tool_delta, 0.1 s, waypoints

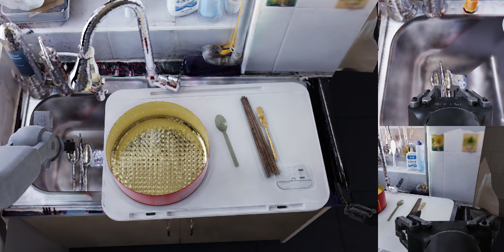R 395 936 346, -28 27 92, 95 -2 30, 102. L -361 1161 527, 0 91 42, 100 0 0, 22. Camera 1095, 0 89 46, 100 0 0

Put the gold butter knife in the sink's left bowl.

L511500428500501500501
